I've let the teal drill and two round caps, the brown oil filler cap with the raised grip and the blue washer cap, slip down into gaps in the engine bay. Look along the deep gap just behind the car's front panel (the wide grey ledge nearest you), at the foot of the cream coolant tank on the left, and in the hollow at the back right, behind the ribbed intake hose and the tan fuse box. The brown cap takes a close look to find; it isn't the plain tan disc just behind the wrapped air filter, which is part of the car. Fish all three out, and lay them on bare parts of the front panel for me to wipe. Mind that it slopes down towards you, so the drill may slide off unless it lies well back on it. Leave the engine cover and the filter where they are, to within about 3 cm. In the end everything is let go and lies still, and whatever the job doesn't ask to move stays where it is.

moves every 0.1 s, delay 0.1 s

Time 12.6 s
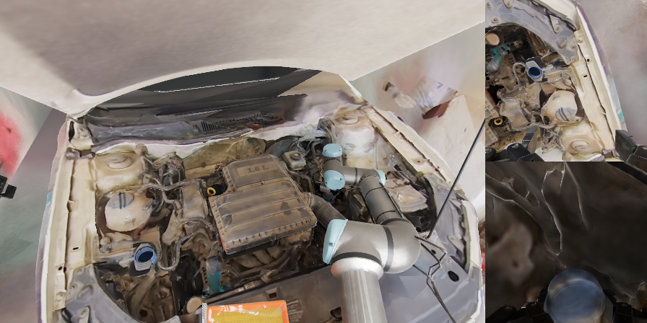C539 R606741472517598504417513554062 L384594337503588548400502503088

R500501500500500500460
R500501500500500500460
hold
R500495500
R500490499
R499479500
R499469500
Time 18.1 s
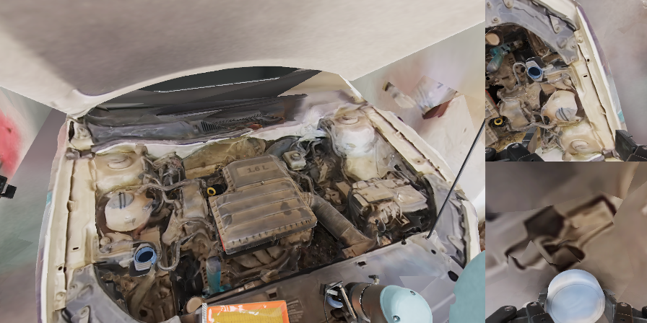C539 R567695338492587548404481519062 L384594337503588548400502503088

R500499501500500500513
R501492501500500500512
R502486500
R500471500499499500500
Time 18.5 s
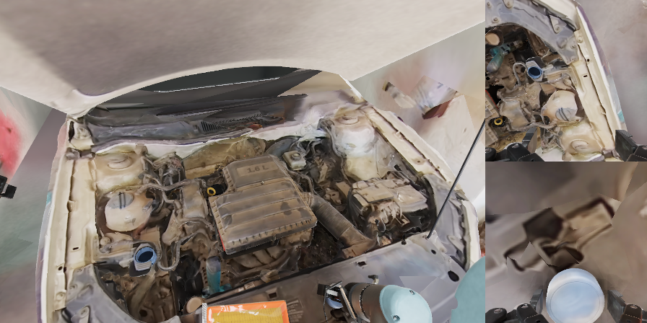C539 R567695338492587548404481519075 L384594337503588548400502503088

R498458500498497501500
R488454509494490502500
R479454517490483504500
R464464530484472506500
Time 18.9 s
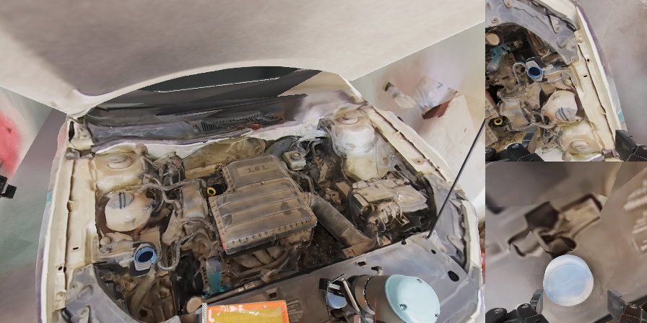C539 R565686339489589545403481515074 L384594337503588548400502503088

R452473541479464508500
R443481549475458509500
R437487555473454510500
R436493555472454511500
